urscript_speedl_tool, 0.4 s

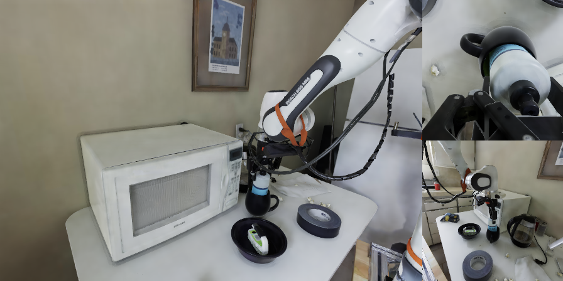R 217 369 747, -1 99 12, -95 3 -30, 66. Camera 544, 1 28 96, 100 -4 0

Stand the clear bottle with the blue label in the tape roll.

speedl(in_tool([0.001, 0.000, 0.001, 0.00, 0.01, 0.00]), a=5)
rq_move(197)
